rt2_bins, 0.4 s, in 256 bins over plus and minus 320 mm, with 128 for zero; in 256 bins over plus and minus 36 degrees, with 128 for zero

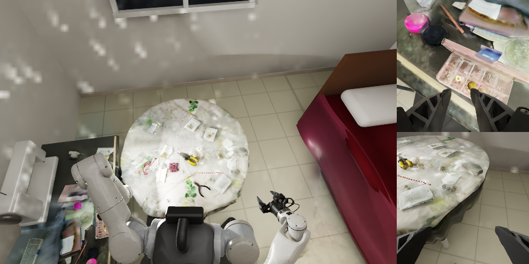R 252 -405 124, 74 32 -59, 39 -92 0, 82. L 115 437 41, -37 45 -82, 74 67 4, 25. Camera -83 -41 1305, 53 0 -85, 2 -100 1

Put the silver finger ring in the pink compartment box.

0 128 128 128 128 128 128 0 180 81 132 124 108 83 175
